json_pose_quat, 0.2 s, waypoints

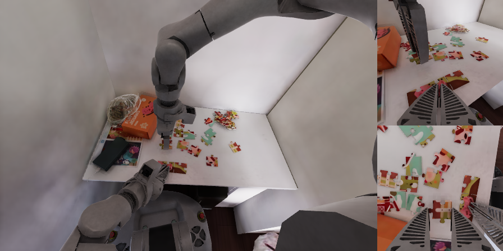R 401 -45 64, 0 0 -100, -99 10 0, 51. L 304 -35 18, 59 -50 -64, -65 -76 -1, 5. Base. Head -14 52. Camera 54 9 625, 59 -23 -77, -19 -97 15
{"right": {"position": [0.401, -0.045, 0.064], "rotation": [0.002, 0.671, -0.742, 0.001], "gripper": 0.051}, "left": {"position": [0.304, -0.035, 0.018], "rotation": [0.145, 0.849, -0.315, 0.399], "gripper": 0.005}, "base": [0.000, 0.000, 0.000], "head": [-0.242, 0.903]}

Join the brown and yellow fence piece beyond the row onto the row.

{"right": {"position": [0.394, -0.060, 0.058], "rotation": [-0.002, 0.667, -0.745, 0.005], "gripper": 0.049}, "left": {"gripper": 0.006}}
